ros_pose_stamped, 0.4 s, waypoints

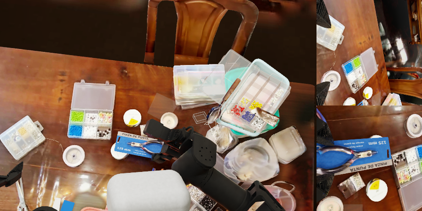R 377 11 84, 13 42 -90, 97 -23 3, 51. L 265 449 221, 75 -30 -59, -36 -93 2, 92. Camera -29 -44 1565, 35 4 -93, 12 -99 0
right_pose: {position: {x: 0.3769, y: 0.0112, z: 0.0840}, orientation: {x: -0.762, y: -0.606, z: -0.187, w: 0.129}}
right_gripper: {position: 0.0507}
left_pose: {position: {x: 0.2650, y: 0.4491, z: 0.2205}, orientation: {x: 0.876, y: -0.162, z: 0.446, w: 0.091}}
left_gripper: {position: 0.0924}

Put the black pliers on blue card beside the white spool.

right_pose: {position: {x: 0.2916, y: 0.0818, z: 0.0403}, orientation: {x: -0.756, y: -0.602, z: -0.202, w: 0.160}}
right_gripper: {position: 0.0098}
